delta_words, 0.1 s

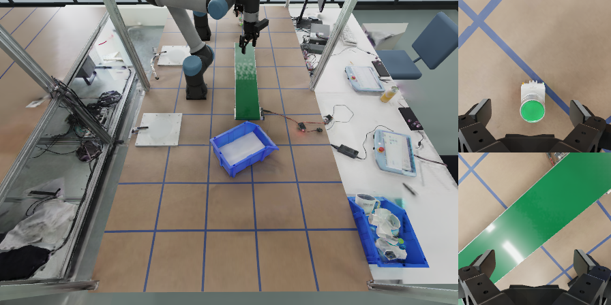R 110 669 1065, 2 100 -3, -66 -1 -75, 85. L 101 936 1956, -1 100 0, 70 0 -71, 85. Camera 996, 0 86 50, 100 0 0

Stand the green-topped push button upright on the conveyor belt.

R right 0 L down 17 near 2 tipaway 0
